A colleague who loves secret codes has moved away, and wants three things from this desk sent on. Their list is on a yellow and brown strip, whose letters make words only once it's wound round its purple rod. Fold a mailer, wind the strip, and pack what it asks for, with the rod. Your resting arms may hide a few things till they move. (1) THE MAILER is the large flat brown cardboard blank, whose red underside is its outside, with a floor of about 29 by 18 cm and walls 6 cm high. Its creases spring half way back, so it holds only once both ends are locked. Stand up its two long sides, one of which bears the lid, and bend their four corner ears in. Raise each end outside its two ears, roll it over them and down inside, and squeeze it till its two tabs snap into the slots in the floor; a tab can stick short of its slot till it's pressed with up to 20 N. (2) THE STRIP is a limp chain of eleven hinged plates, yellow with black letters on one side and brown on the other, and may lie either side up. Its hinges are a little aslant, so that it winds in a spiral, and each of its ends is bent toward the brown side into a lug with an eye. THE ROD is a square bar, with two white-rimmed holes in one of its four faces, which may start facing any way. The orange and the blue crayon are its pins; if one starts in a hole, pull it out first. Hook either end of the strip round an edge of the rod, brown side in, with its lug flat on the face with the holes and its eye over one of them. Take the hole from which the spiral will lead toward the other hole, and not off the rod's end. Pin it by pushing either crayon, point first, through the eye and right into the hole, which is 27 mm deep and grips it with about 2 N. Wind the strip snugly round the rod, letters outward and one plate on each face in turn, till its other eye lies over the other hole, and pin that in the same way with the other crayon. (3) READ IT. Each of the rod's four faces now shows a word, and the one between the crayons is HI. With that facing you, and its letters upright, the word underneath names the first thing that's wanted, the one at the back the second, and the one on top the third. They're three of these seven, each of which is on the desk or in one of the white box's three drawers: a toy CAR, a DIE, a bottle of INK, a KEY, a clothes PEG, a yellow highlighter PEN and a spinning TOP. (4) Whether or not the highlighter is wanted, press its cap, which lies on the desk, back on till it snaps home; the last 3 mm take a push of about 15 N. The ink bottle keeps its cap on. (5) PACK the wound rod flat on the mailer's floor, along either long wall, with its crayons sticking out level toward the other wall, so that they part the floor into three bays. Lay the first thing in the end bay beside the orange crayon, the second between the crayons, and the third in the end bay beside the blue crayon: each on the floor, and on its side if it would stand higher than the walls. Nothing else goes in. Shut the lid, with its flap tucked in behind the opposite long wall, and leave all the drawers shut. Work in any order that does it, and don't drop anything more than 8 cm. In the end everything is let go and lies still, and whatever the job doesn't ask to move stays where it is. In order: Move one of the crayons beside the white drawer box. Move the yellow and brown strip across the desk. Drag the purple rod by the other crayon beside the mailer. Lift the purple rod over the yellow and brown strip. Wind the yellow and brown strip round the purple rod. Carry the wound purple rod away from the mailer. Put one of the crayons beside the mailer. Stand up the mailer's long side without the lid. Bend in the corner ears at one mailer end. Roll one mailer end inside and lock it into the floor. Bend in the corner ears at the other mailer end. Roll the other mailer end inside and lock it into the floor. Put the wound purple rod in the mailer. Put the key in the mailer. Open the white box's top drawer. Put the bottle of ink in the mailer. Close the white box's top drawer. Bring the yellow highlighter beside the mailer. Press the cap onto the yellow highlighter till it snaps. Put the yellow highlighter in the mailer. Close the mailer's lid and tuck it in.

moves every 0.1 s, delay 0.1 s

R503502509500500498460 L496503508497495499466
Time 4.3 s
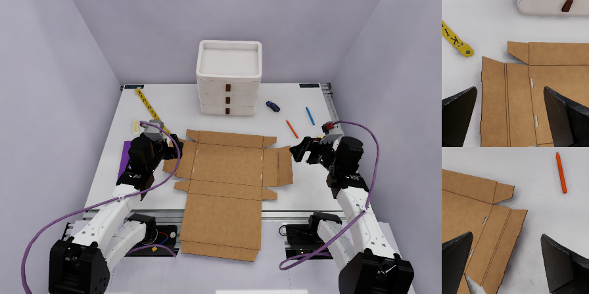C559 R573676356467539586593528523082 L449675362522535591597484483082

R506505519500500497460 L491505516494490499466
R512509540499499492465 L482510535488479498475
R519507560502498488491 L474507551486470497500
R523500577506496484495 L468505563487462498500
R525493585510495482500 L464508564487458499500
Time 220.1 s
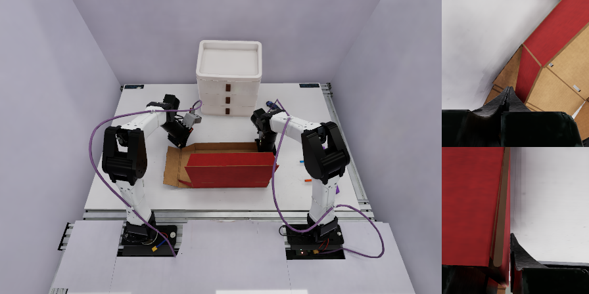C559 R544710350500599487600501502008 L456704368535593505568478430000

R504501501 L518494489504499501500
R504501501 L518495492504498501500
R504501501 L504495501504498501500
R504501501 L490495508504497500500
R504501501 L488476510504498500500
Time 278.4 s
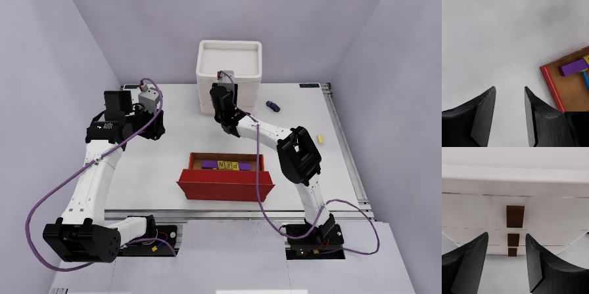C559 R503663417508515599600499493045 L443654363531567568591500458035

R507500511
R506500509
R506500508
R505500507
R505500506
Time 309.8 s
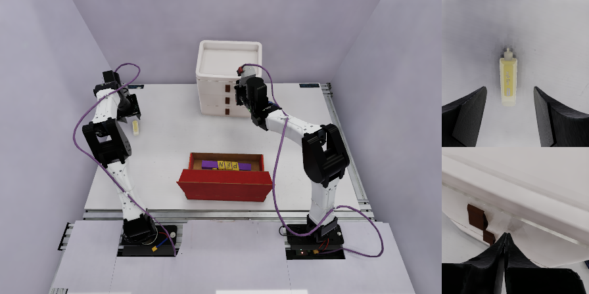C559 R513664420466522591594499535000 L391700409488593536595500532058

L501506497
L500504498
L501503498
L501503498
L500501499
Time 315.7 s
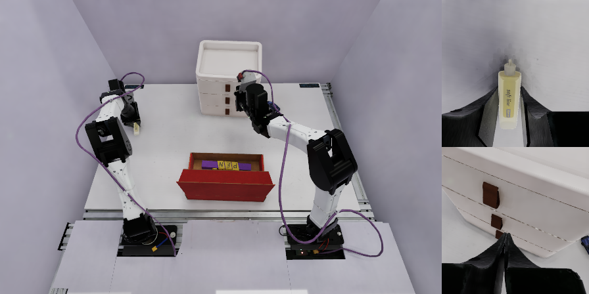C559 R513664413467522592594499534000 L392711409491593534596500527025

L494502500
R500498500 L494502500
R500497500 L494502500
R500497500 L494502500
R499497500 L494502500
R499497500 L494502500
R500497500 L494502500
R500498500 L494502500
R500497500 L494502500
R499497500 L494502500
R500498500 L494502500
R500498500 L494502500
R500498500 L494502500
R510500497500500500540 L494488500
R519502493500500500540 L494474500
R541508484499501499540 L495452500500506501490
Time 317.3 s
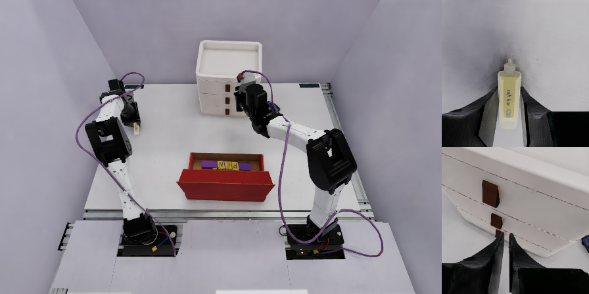C559 R513665412467523591594499534021 L391711408491594534596500527025

R561509476499501498520 L498431500499512501490
R575502472500503499516 L519431492498521501490
R576493473503503499508 L543446477494527500490
R571494473504502499500 L567474461489533499490
R568501471503502498500 L579477461491536499490
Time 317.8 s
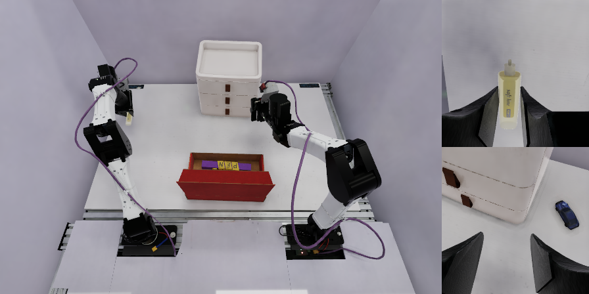C559 R538672404473531591596499529056 L391694409493593536599503513025

R568508471501502498500 L584471468498539499490
R569510470500503498500 L579465475504539499490
R568509471500504498500 L574467478506539498490
R568510470501505498500 L571472480507539498490
R566511470500506498500 L571476481507539498490
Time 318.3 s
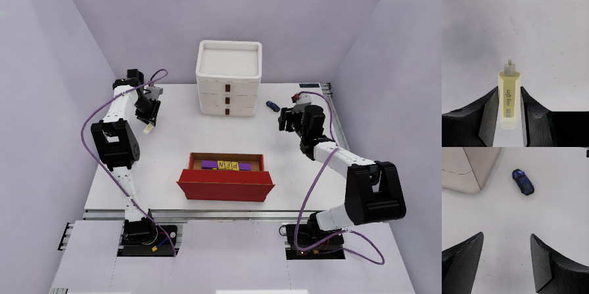C559 R571677392484534593598499517056 L423692395511596524593499463025

R566514469500507499500 L572479479506540497490
R566514470500508499500 L573478479506540496490
R566516469499509499500 L574477479507541496490
R563520470499509499500 L574479477506541495490
R561524471500509499500 L573482474506541495490
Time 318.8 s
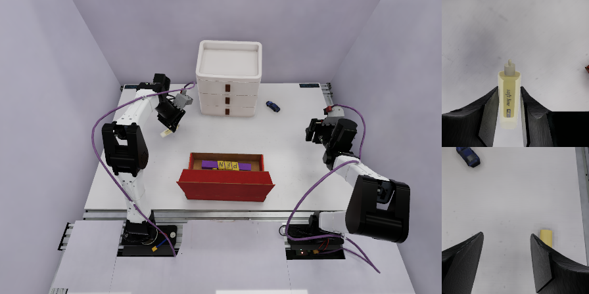C559 R598683382499537593600500501056 L446692388521596518569498428025

R543534478500505499500 L570492475505540494490
R526543486 L566503473504539494490
R507541494500496500500 L547522482505533493490
R499531497502495499500 L530538490506528492490
R499509500505496498500 L514535498505517493490
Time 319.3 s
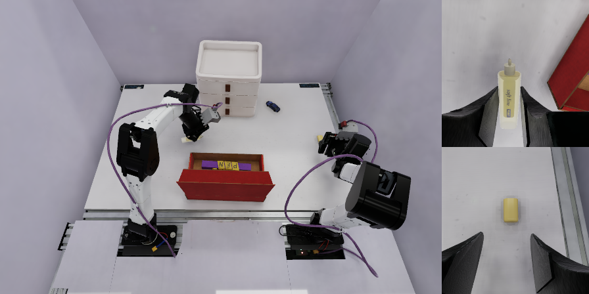C559 R612699374505542591600503492056 L469702377531595504527496404025

R500498501506497496500 L509525505506510494490
R500497500504497497500 L510512510506506494490
R499501497502498498500 L508508507504504495490
R499504496 L507506503501503496490
R499505495 L506505501500502496490
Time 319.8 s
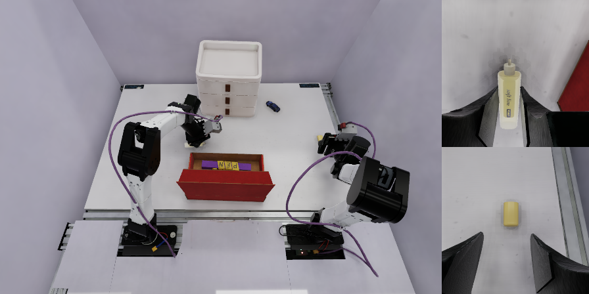C559 R612697376505536593600501494056 L470709379534594507519500402025

R499505495 L505504499499501496490
R499504497 L505502497499501497490
R499503498 L504500497498501497514
L504500497498501497514
L504500497498501497513
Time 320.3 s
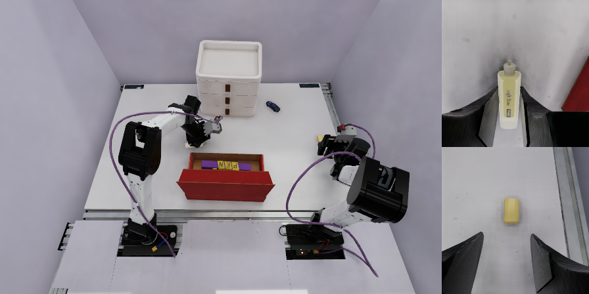C559 R612698375504536593600501495056 L470711380535593508519501402030

L505500495498501497500
L504500494498501498500
L503500495
L503500495
L502500496
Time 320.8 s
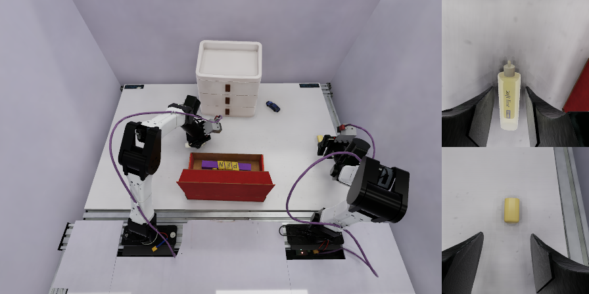C559 R612698375504536593600501496056 L471711380537593508518501402037

L502500496
L501497496497501505500
L501495496497501510500
L500496497495500518500
L498497500496499524500
L495498501496499529500
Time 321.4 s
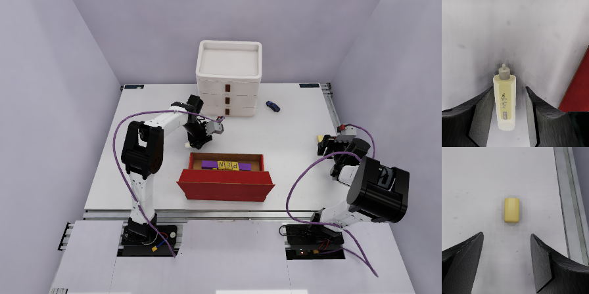C559 R612698375504536593600501496056 L473711379529596503515498401037

L490499500496497531500
L486499500497496530500
L484499499497496528500
L484498500499496521500
L485497499499496515500
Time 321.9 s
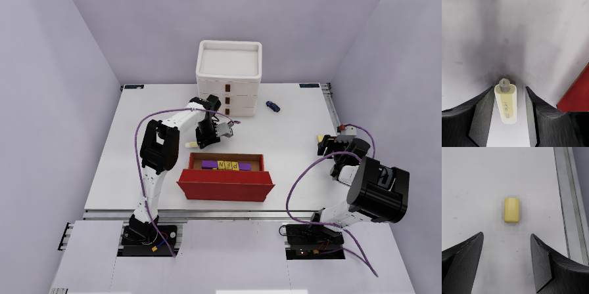C559 R612698375504536593600501496056 L474711379505600499514498401037

L487496499500496510500
L488496501501496508500
L489496502501496507500
L490496502501497507500
L492496503502497506500
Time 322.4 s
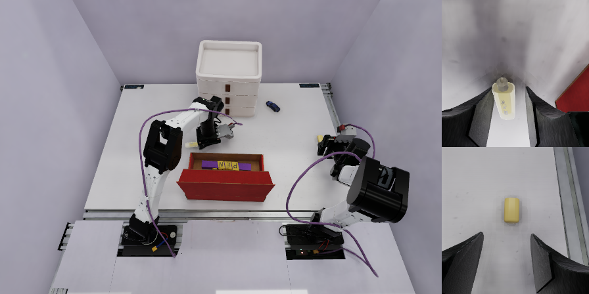C559 R612698375504536593600501496056 L473712379498600497515498401037

L495496503502498504500
L498496503
L500496503
L502497502
L502499501
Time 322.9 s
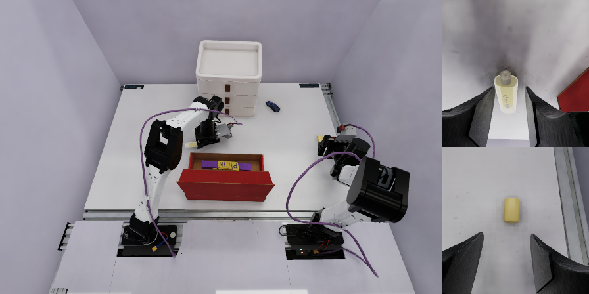C559 R612698375504536593600501496056 L470711379493600498518500402037

L502499501
L502499500
L502499500
L502499500
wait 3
R501504506 L497501499
R503508512 L493503498
R504513521 L492503498
R505509529 L491503498
R507498534506499497500 L491500500
R505491535508499496500 L491500500
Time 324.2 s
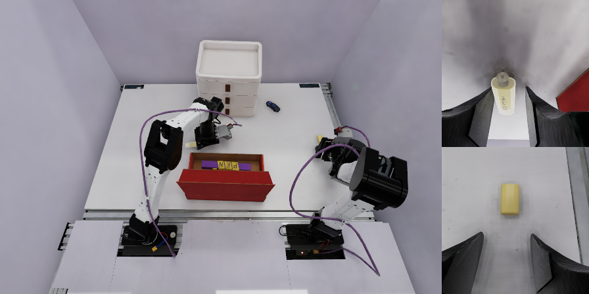C559 R613708376503543590600503495056 L470712378492600498518499402037

R503490531507499497500 L491499500
R501492527506499497500 L492499500
R500493523505499498500 L492499500
R499494518504500499500 L492499500
R499495517503500499500 L492498500
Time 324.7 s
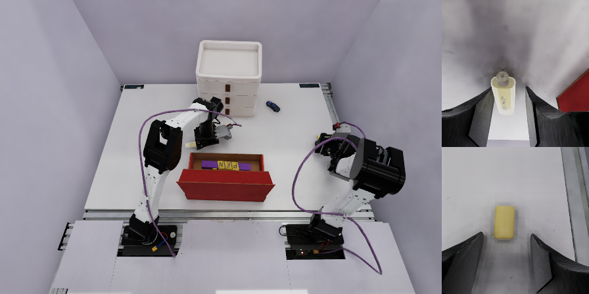C559 R614708383503539592600501496056 L470712378492600498518500402037

R498496517 L493497501
R498497515 L496499501
R498499513 L500500501
R497500510 L503501500
R497501509 L503502500
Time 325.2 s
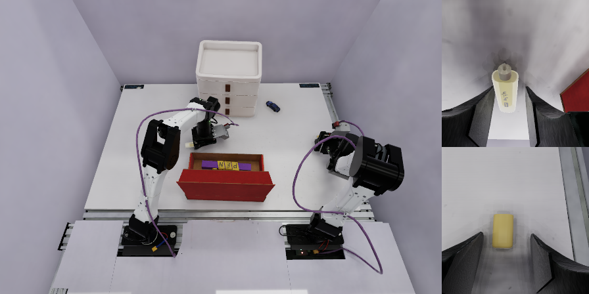C559 R615708385504538592600500496056 L467712378492600498518499402037

R497501508 L503503500
R497502507 L503503500
R496502507 L503503500
R496502507 L503503500
R496502506500499501460 L503503500500501499463
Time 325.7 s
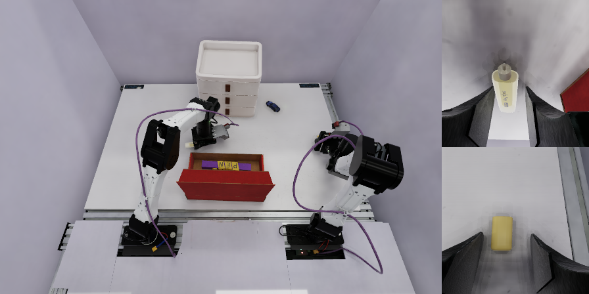C559 R615708386504537593600500496056 L467712378493600498518500402037

R496502506500499501460 L503503500500501499463
R495502505500499501460 L503503498499501499475
R495502503499499501477 L503503498499501500477
R497502501499499501478 L503503498499501500477
R499502500499500501478 L503503499499500500477
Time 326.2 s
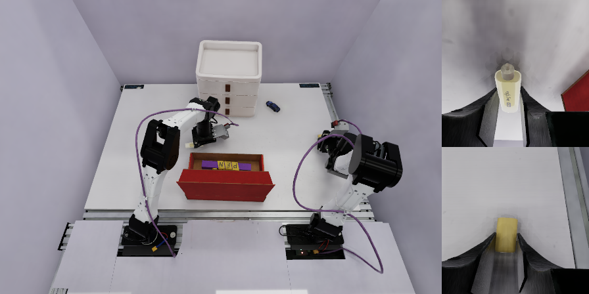C559 R614708387504536593600499495023 L467712379493600499518500402024

R500502499 L503503499
R500502499 L502503499
R500502499 L502503499
R500502499 L502503499
R500502499 L502503499
R500502499 L501503499
R500502499 L500503500
R500502499 L500503500
R500502499 L501503500
R500502499 L501502499
R500502499 L501502499
R499502499 L500502500
R499502499 L500502500
R500502499 L500502500
R500502499 L501502500
R499502499 L501502499
R499502499 L501502500
R500502499 L500502500
L500502500
R499502499 L500502500
R500487499 L501488500
R500473499 L501474499
R498454498493504515490 L500462499
R497434499488509528490 L498451500
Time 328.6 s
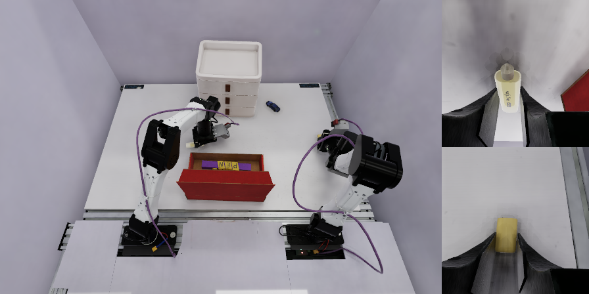C559 R613708386503542591600504495023 L468710379495600498518499402024

R483421501485511540490 L503437498508492488490
R466420498482512546490 L510427496514484475490
R445444485474512551490 L533433492517484462490
R431465476468511553490 L555434499523485453490
R420471475465511552490 L576450506524490448490
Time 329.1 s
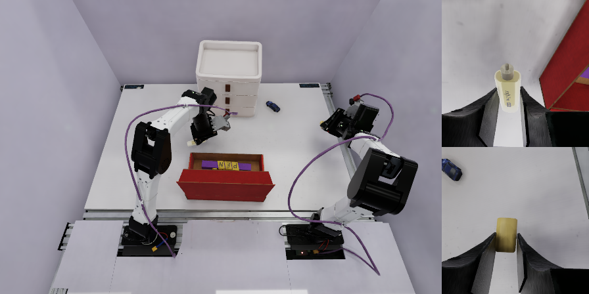C559 R606685389493558581588542477023 L473697375514599503527499404024

R419468476464512549490 L588466508521495447490
R422465480462515544490 L595474510518501446490
R424467481460517540490 L598471511517506445490
R424469481456519535490 L598462513518510444490
R425468480455521531490 L598452514518513444490
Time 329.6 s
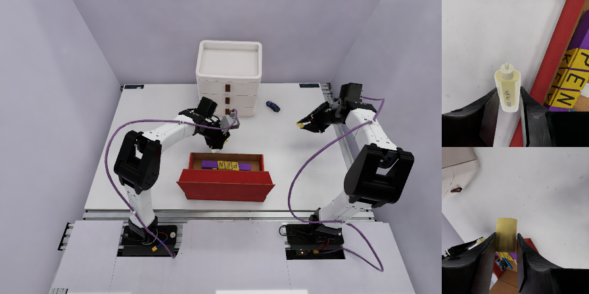C559 R574675382463581546549559436023 L504699370567573514528492404024

R427466481453523526490 L591459513518517446490
R428465480452524522490 L583475510516519449490
R429465480450526516490 L554482507512514463490
R430465479448527512490 L532476505511509475490
R452473482462521508490 L516469507511504483490
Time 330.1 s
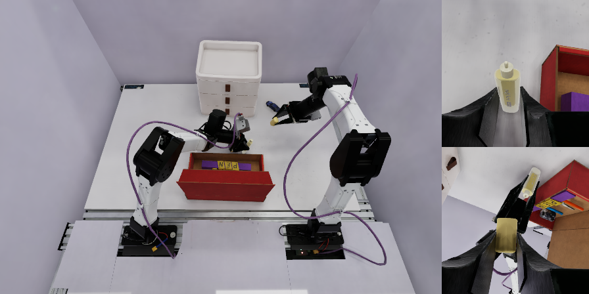C559 R545665378451587507519518404023 L530700371595532504508491401024

R475481485475515505490 L508478506509501489490
R495487488487510503490 L505489506507500493490
R502486496496507502490 L503498505505499495490
R502487501501504503490 L502497505504498496490
R501487503503502503490 L502492505505498496490
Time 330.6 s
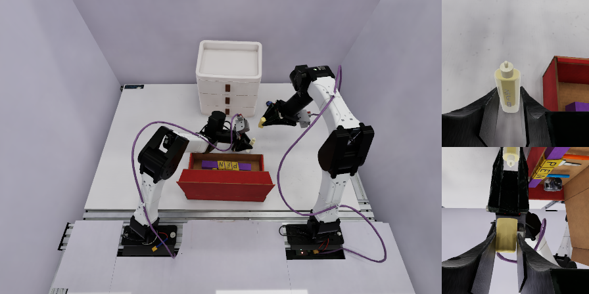C559 R538663373450586492508495400023 L531700372597526503504494400024

R501488503504501503490 L502488505505498496490
R501489503504501502490 L501488505504498497490
R499503501503500501490 L501488505504498497490
R496515500503500501490 L501488505503498497490
R494525500503500501490 L501488505503498497490
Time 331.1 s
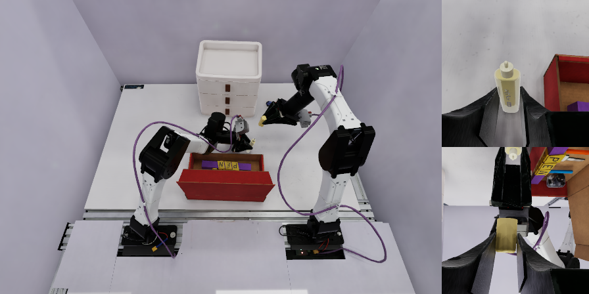C559 R538663374448585493506495400023 L532700372597525503504495400024

R493530500503499500490 L501488505503498498490
R492525502505499500490 L501490504503498498490
R493519503506499500490 L500491504502498499490
R493513502506499500490 L500492503
R492508500505498500490 L500493503
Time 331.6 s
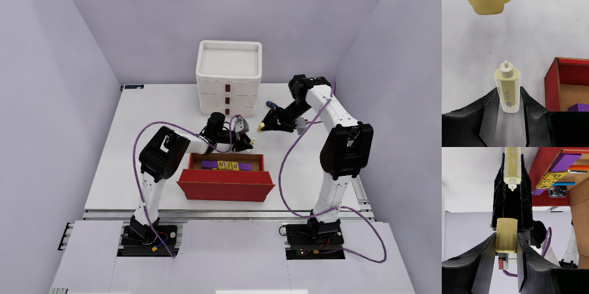C559 R538674374448585493504494400023 L532699372597523504505496400024

R493503499505498500490 L500493503
R493501498504497500490 L500493503
R494500496503498500490 L500493502
R494500495502498500490 L500493501
R494500495502498500490 L500494501
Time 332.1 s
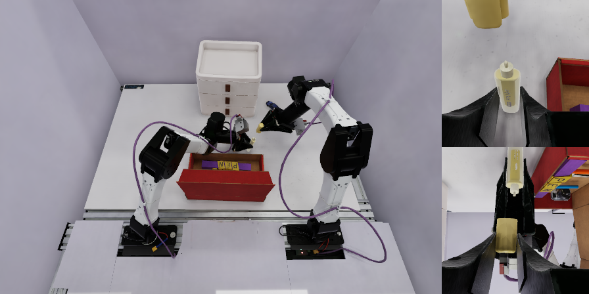C559 R537675375447585494504496400023 L532699373597523505506497400024

R494500494502497500490 L500496500
R495499495502498500490
R497499497
hold
hold
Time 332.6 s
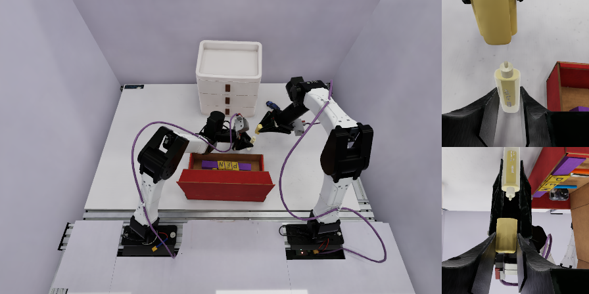C559 R536674373447585495505497400023 L532697373597522506506498400024

hold
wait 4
R499505499499499501490
R498508498
R498510498
R497509499
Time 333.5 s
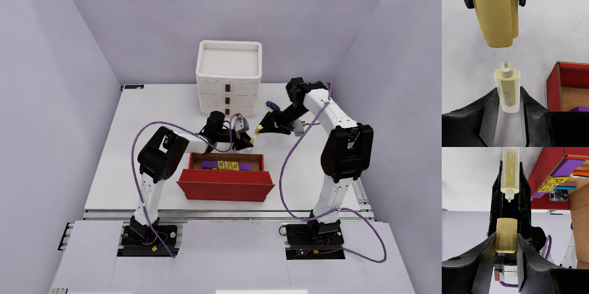C559 R536676373447585494505497400023 L532697373597522506506498400024

R496509501
R496511501
R497512500
R498511501
R499507501
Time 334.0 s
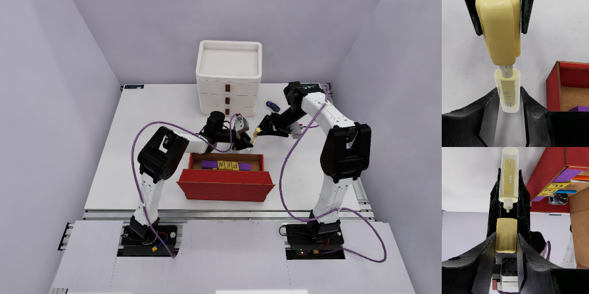C559 R535680372446584494507498400023 L532697373597523506506498400024

R499504502
R500503501
R500503501
R500502501
R500502501
R500502501
R500502501
R500502501
R500502501
R500502501
R500502501
R500502501
R500502501
R500502501
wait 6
R499506500
R498511500
R497512500
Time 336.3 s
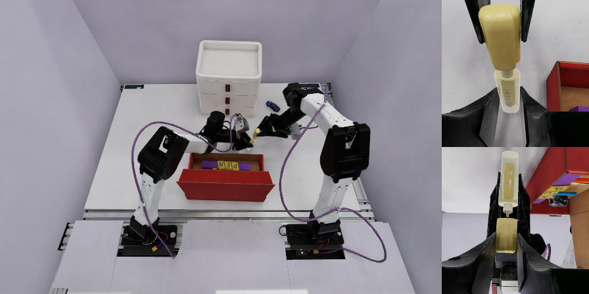C559 R534681372446584494506498400023 L532697373597523506506498400024

R498511500
R498510500
R499509500
R500510500499500500490
R501510499499499499490
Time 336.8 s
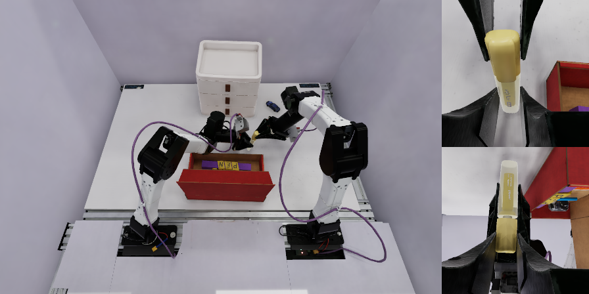C559 R534685372446584494506497400023 L532697373597523506506498400024

R501509499
R501509499
R501509499
R501508499
R501508499
R501506499 L501497500
R501504499 L501496501
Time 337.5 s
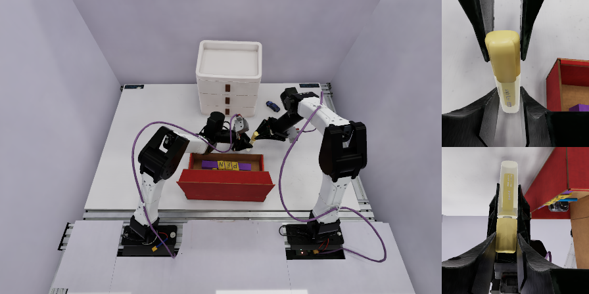C559 R533686372446584493506496400023 L531698373597524506507497400024

R501503500 L502495501
R502503500 L502494501
R501503500 L502495501
R501501500500500500516 L502494501
R501499501500501501516 L502494501
R501499501499501501515 L502495501
R500495500 L501497501
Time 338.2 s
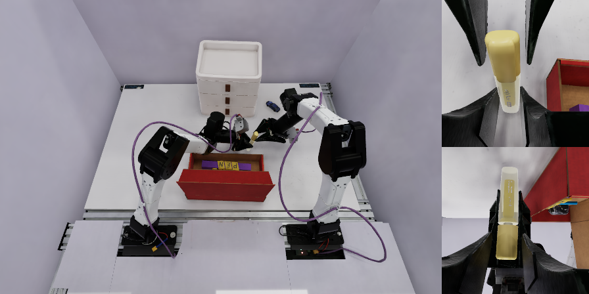C559 R534688372447585493506496400036 L532698373597523506506498400024

R500487499500501495500 L500501500
R501482499501500488500 L500505500
R502476500502500477500 L500507500
R503469502502501469500 L500509500
R507470500501503464500 L500510499
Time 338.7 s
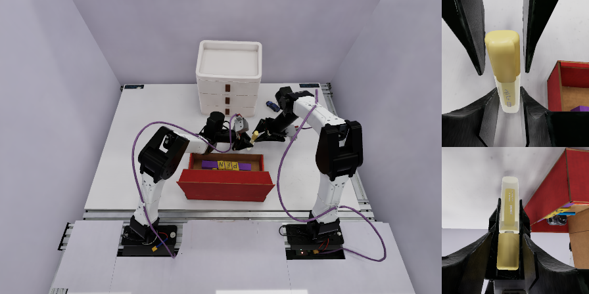C559 R533688373459591495509498400037 L532697373597522506506499400024

R512474496499505462500 L500511499
R515479495498506467500 L499512498498500502490
R518482494498506471500 L499513498497500502490
R519485493498507481500 L499513498497500502490
R518486494499506488500 L499513498497500502490
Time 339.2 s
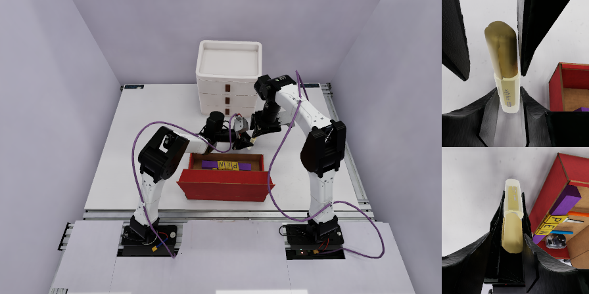C559 R531683374498600496511496401037 L532696374598521506506500400024

R516486494500506494469 L499513498497500502490
R512485495500505497469 L499512498497500502490
R509484497500504498478 L499509498
R507484500502504499488 L499505498
R505484501502504500488 L499503498
